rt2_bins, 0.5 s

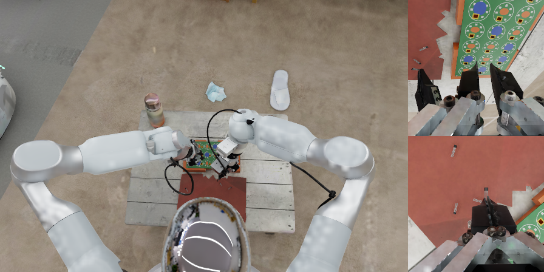R 431 -34 379, -27 22 -94, 64 77 0, 1. L 496 32 427, 27 -38 -89, 96 21 20, 13. Camera -29 -4 1602, 46 3 -89, 5 -100 -1

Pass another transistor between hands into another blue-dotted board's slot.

0 143 126 142 146 150 120 255 102 109 131 77 122 170 221
